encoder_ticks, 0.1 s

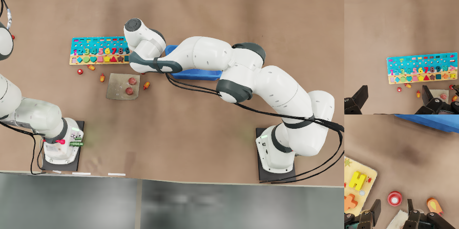R joints 66 57 -7 -64 5 121 119, 365 153 48, 0 0 -100, -86 -51 0, 48. L joints -9 3 7 -91 -2 94 -1, 576 501 450, 2 -3 -100, 0 -100 3, 88. Camera -255 -27 1190, 30 1 -95, 4 -100 0
2801,2692,1974,1315,2108,3427,3399,48,1944,2077,2129,1017,2030,3121,2034,88

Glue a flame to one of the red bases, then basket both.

2810,2702,1959,1329,2124,3421,3490,48,1944,2077,2129,1017,2030,3121,2034,88
